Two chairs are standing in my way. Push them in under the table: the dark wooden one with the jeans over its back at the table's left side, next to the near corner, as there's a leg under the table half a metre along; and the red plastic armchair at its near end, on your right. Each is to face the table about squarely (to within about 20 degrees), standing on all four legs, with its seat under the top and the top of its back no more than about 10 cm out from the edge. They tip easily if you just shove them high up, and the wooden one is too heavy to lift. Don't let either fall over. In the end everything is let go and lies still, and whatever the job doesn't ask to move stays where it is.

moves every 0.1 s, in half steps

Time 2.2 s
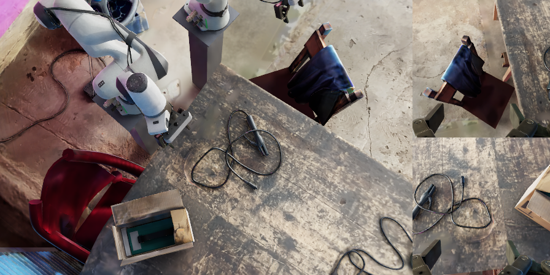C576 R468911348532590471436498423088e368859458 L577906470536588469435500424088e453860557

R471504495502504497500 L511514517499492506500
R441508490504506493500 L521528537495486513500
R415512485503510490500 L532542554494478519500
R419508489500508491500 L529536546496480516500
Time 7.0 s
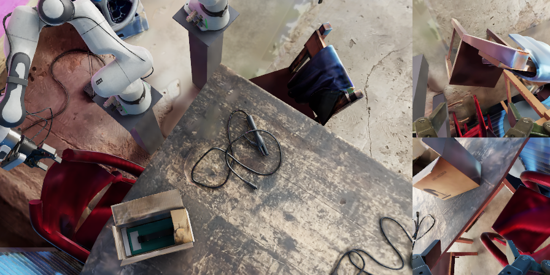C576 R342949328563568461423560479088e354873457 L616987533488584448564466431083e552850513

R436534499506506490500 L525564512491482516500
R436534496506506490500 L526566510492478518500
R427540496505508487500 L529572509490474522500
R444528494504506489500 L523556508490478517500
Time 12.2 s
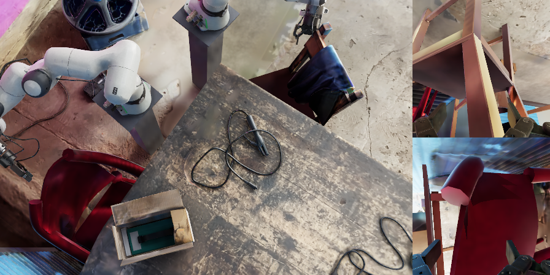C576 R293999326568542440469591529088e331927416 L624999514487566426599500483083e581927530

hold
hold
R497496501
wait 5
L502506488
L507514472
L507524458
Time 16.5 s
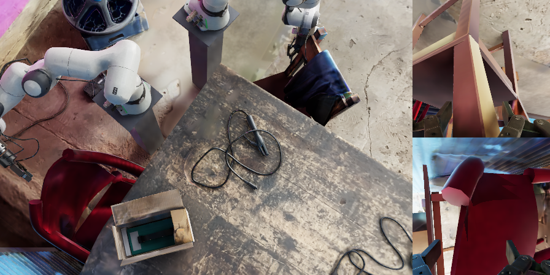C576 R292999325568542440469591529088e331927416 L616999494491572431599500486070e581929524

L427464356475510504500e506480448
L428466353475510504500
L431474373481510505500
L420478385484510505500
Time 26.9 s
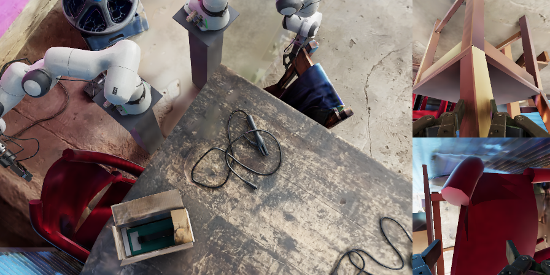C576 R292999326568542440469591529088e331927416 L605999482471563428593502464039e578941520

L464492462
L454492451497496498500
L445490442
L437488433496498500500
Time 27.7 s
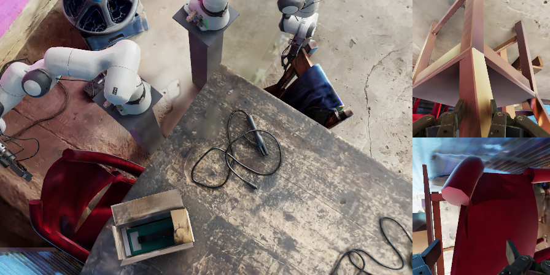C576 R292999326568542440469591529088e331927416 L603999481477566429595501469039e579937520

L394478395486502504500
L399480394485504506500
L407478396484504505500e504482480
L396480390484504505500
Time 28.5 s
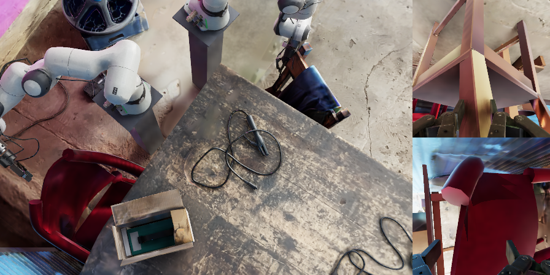C576 R292999326568542440469591529088e331927416 L597999478478565428596501471039e579937519

L406484386485506503500e501492473
L407486387487506502500
L404488389486506504500e500496470
L409488388487506502500
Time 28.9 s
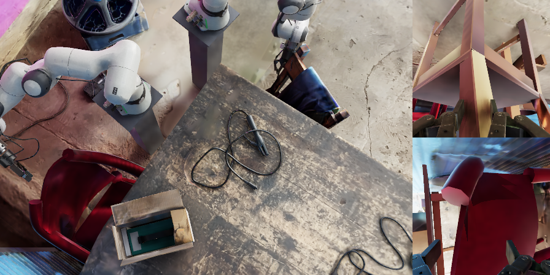C576 R292999326568542440469591529088e331927416 L594999476478565427596501472039e579937519

L400488383485506503500e500498468
L400492380485506503500
L406490381485506503500e499502465
L406494381486506501500e498504462
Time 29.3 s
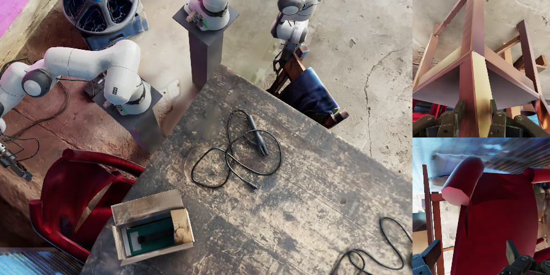C576 R292999326568542440469591529088e331927416 L593999475478565427596501472039e579937519

L404492376485506503500e497506460
L407494380486506501500
L399492364483508502500e497506455
L398496363486508501500e497508452
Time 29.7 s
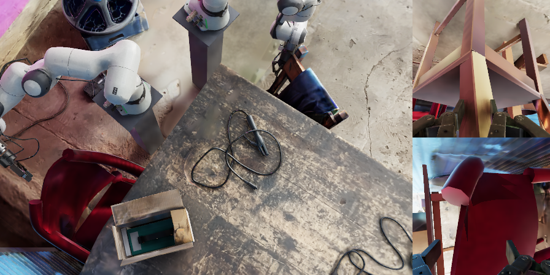C576 R292999326568542440469591529088e331927416 L592999474478564427596501472039e579938518

L415492386486506501500e498502458
L404494380486506501500
L399496382487506502500
L408496385487506502500e495510463
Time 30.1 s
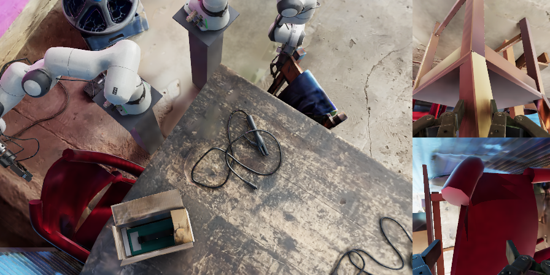C576 R292999326568542440469591529088e331927416 L589999471478564427596501472039e579938516

L408498385487504502500
L411494384485506503500e495510460
L412498382487506502500e494512458
L406496381486506501500e494512458
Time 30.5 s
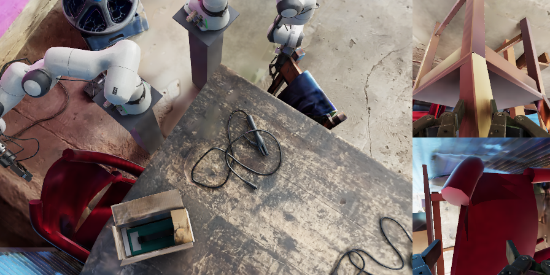C576 R292999326568542440469591529088e331927416 L588999470479564427596501473039e578939516

L406498381486506501500
L402496372486506501500e492514452
L403500373486506501500e491514449
L405496383486506501500e492512452
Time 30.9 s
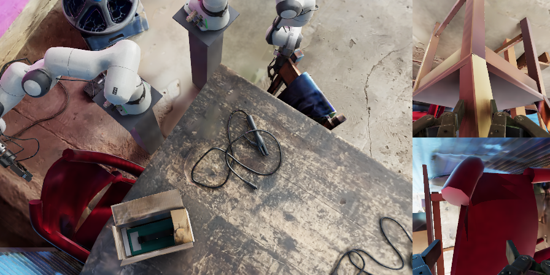C576 R292999326568542440469591529088e331927416 L586999468479564426597501474039e578940515

L407494387486506501500
L403496378485508503500e491514449
L406500377486508501500e489516446
L401498369486508501500e488516443
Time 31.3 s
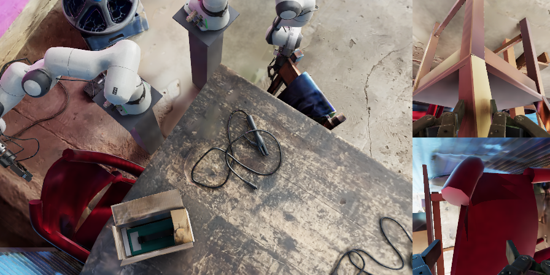C576 R292999326568542440469591529088e331927416 L586999467480563425597501474039e578940514

L400502371487508502500
L415498384487508502500e490514449
L405498379487506502500e490514449
L415494389487506502500
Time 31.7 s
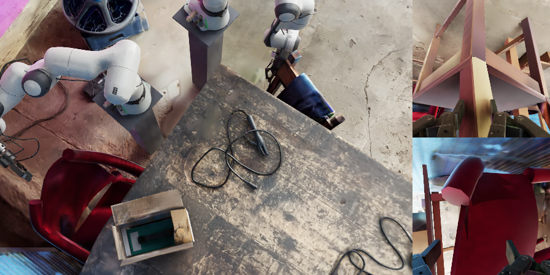C576 R292999326568542440469591529088e331927416 L583999465479564426596501474039e577941512

L413494381486506501500e490512449
L415496384487506502500e489512446
L418494384486506501500e489512446
L417496381487508502500
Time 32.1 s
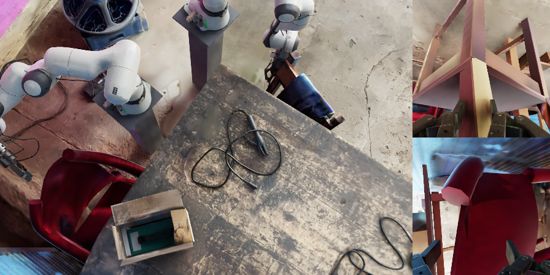C576 R292999326568542440469591529088e331927416 L582999465480564426597501474039e577941512

L417492381486508501500e489512446
L407496375486506501500e486516442
L409496372485506503500e485516441
L410496374486508501500
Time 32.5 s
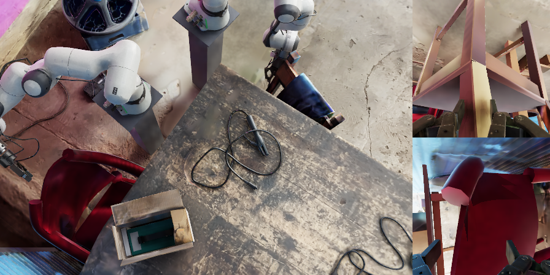C576 R292999326568542440469591529088e331927416 L583999467480565426597501475038e577942511

L404490360483508502500e487514438
L402492363484508500500e486512435
L420486376483506502500e488508439
L421486378483508502500
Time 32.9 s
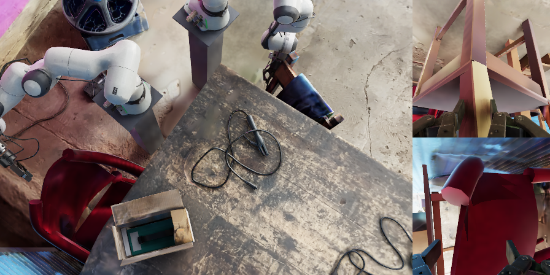C576 R292999326568542440469591529088e331927416 L580999464480565426597501475039e577942510

L422482377483508502500e488506443
L425484380485508503500e487506440
L417480378482506504500e489504441
L418482376482506504500
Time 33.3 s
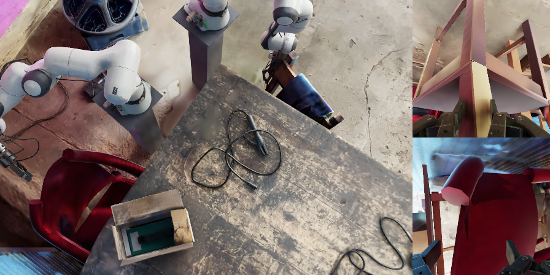C576 R292999326568542440469591529088e331927416 L580999464480565427597501475039e577943509

L414480370482506504500e488506443
L418480376483506502500e489504441
L500500500500500500500
L500500500500500500500
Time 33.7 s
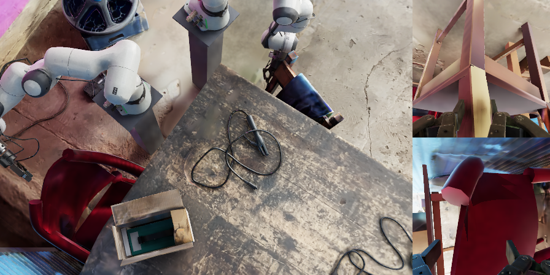C576 R292999326568542440469591529088e331927416 L581999467481565427597501475039e576943510

L501496489
L499496490
L497498496
L497498496e500500500
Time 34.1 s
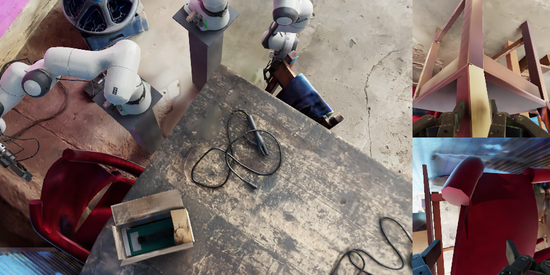C576 R292999326568542440469591529088e331927416 L581999466481565427597501475039e576943510

L497496496e500500500
L503472504
L507448508
L510426510
L513404514
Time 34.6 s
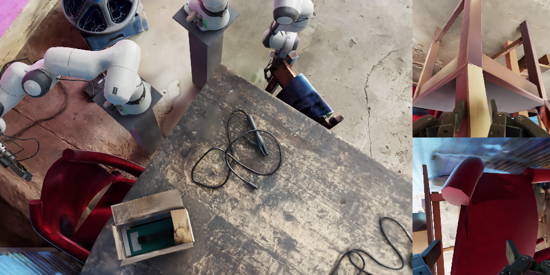C576 R292999326568542440469591529088e331927416 L583999467481565427597500475039e577941510

L497410501
L480422487
L465438472496498503500
L456452464
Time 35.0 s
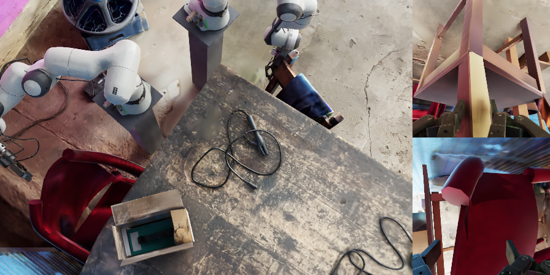C576 R292999326568542440469591529088e331927416 L582999466479565427597502475039e579934509

L454460459497496498500
L454464456497496498500
L448466450
L437462440494500499500
